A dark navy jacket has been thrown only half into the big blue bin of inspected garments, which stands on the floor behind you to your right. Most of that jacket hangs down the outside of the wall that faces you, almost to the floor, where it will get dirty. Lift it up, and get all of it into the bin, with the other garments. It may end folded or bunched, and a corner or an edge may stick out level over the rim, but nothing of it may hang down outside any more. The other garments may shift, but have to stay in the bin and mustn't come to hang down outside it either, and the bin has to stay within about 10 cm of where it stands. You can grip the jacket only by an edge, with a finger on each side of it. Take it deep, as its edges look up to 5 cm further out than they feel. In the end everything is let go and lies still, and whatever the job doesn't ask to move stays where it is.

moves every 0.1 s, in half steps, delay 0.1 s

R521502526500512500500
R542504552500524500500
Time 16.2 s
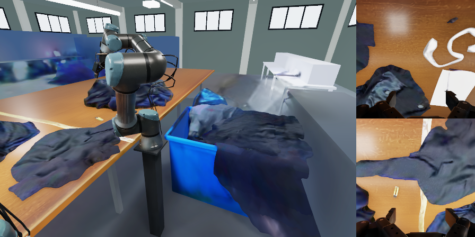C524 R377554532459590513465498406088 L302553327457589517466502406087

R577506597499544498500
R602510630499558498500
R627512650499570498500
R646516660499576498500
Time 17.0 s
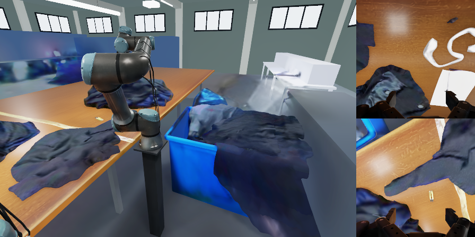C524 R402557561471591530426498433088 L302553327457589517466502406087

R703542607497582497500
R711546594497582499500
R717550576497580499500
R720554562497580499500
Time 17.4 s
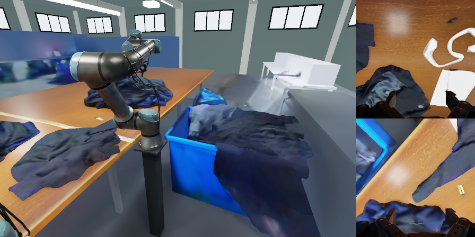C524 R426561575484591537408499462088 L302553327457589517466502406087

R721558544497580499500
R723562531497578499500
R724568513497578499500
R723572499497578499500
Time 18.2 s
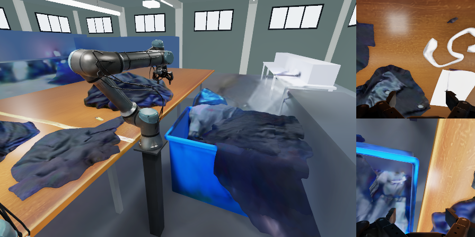C524 R479577580510592538403499526088 L302553327457589517466502406087

R703590425498574501500
R697594412496574501500
R689596400496574501500
R682600390496574501500
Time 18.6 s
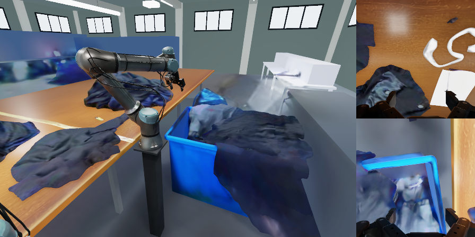C524 R504587572520592532416500554088 L302553327457589517466502406087

R672602379498572501500
R662606370498572501500
R654608360498570501500
R647610354498570501500
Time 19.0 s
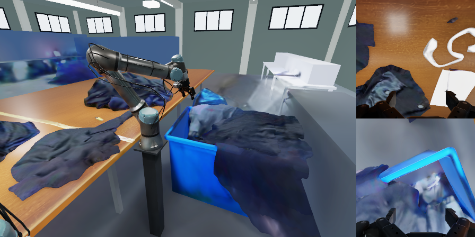C524 R525599559528593524436500577088 L302553327457589517466502406087

R624596368498562501500
R605584384498552501500
R571558418498536501500
R544538448500524500500
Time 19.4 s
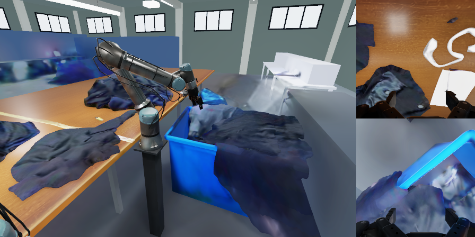C524 R541611543533593515458501591088 L302553327457589517466502406087

R523520472501512502500
R512510487501506502500
R506506493
R503502497
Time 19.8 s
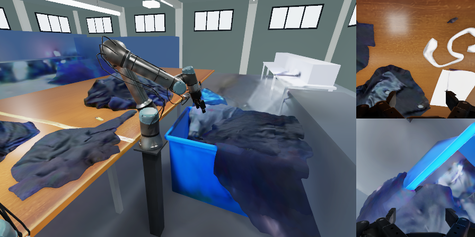C524 R545615538534593512465500594088 L302553327457589517466502406087

hold
hold
hold
hold
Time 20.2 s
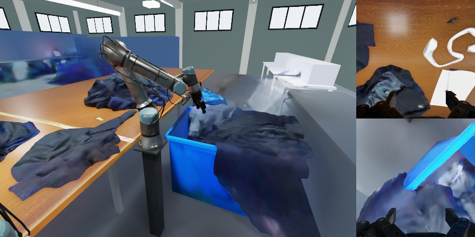C524 R545615538533593512465500594088 L302553327457589517466502406087

hold
R503530490500504500500
R507564480498510501500
R514616464499518503500
R519658450498524505500
R522688440498528507500
R521706434499532509500
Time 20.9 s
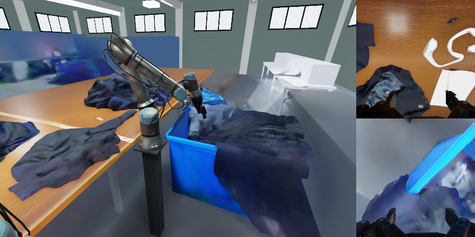C524 R547626535533594510471500596088 L302553327457589517466502406087

R520714430499532509500
R519718428499534509500
R518720431497534510500
R517722433497534510500
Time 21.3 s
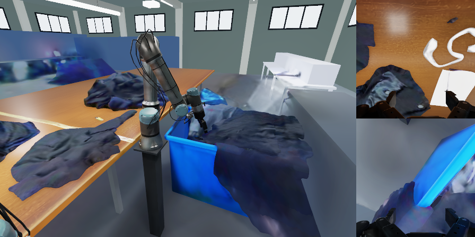C524 R551652527531595505484500599088 L302553327457589517466502406087

R515720445498532501500
R513718456499530492500
R512712471499526477500
R509706484499524464500
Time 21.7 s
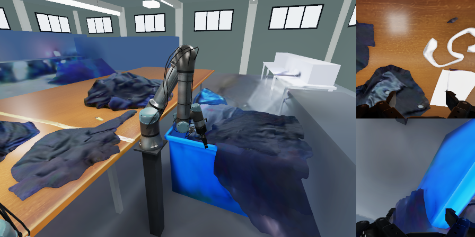C524 R554678520530595500497500600088 L302553327457589517466502406087

R505702496498522456500
R502698506498520451500
R498688518497518443500
R497676525495514438500
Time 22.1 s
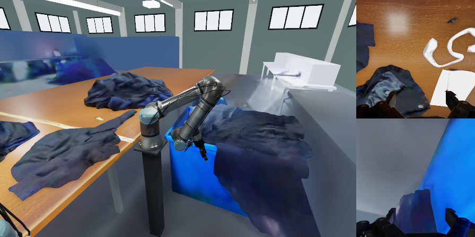C524 R556703519545589496506501600088 L302553327457589517466502406087

R494652534494510429500
R493632542494506423500
R492604540494504429500
R490582536494502436500
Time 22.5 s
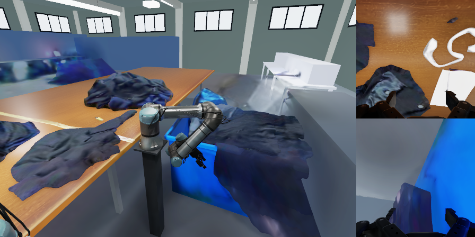C524 R557722523568573491511502599088 L302553327457589517466502406087

R491554525498502456500
R493532516499500470500
R495516509500500485500
R495506504499500492500
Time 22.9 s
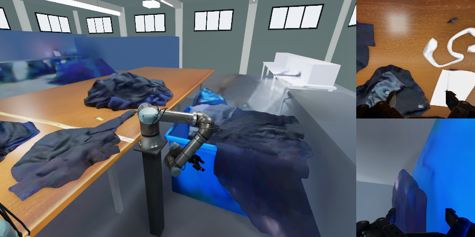C524 R557730526582557490512501599088 L302553327457589517466502406087

R496502501
hold
hold
hold
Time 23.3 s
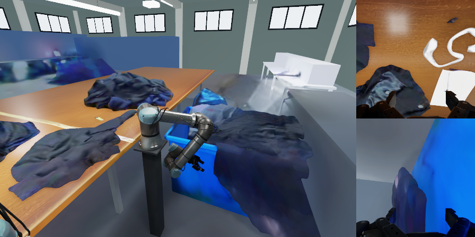C524 R556731526583555490512501599088 L302553327457589517466502406087

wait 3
R519512499500500496500
R539524500501498491500
R572542498500498483500
R597556494499496477500
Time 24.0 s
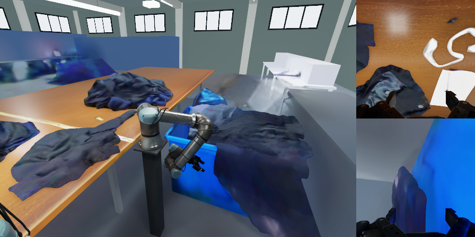C524 R558732526584553490512501599088 L302553327457589517466502406087

R610558489498498477500
R616556483498498477500
R613546475497500482500
R609538470498502484500
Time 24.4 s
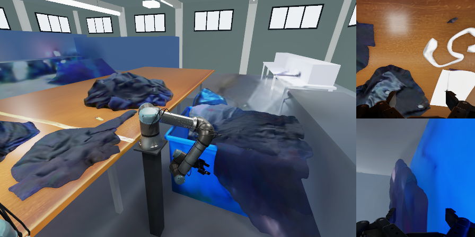C524 R570738525589545490511500599088 L302553327457589517466502406087

R605530465497504488500
R601526462498504490500
R601524461498504490500
R600522459498504490500
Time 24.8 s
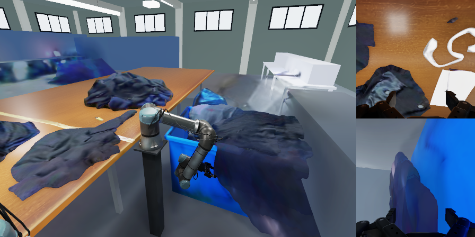C524 R583742522591539489512500599088 L302553327457589517466502406087

R589518463499504492500
R576516468500504494500
R553510477
R534508487
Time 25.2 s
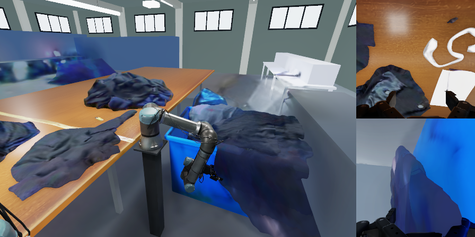C524 R594745517592536487514500599088 L302553327457589517466502406087

R519504493
R509504496
R506502498
hold
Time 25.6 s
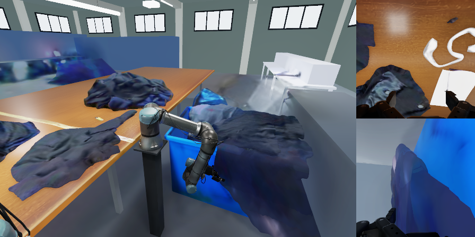C524 R597745516593535487514500599088 L302553327457589517466502406087

hold
hold
hold
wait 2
R498500501500500500460
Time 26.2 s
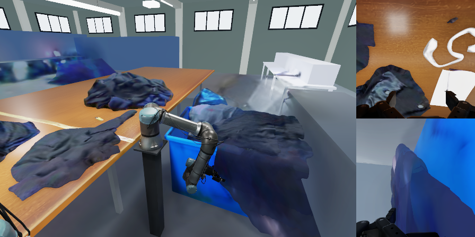C524 R597745516593535487514500599088 L302553327457589517466502406087

R498500501500500500460
R498500501500500500460
hold
R500500500500500500460
